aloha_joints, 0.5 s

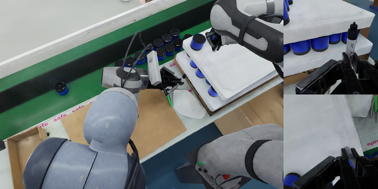R joints -12 -26 -12 -142 -5 116 0, 366 -481 298, 1 1 -100, 36 93 1, 14. L joints -65 32 22 -110 -102 113 -45, 344 -320 179, -35 -87 -34, -93 37 1, 13. Camera 74 23 970, 35 -19 -92, -48 -88 0
[-1.133, 0.563, 0.378, -1.920, -1.773, 1.967, -0.782, 0.15, -0.217, -0.457, -0.217, -2.472, -0.091, 2.033, -0.001, 0.16]

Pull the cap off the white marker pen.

[-1.130, 0.566, 0.377, -1.912, -1.768, 1.968, -0.784, 0.00, -0.227, -0.377, -0.250, -2.516, -0.112, 2.164, -0.054, 0.00]
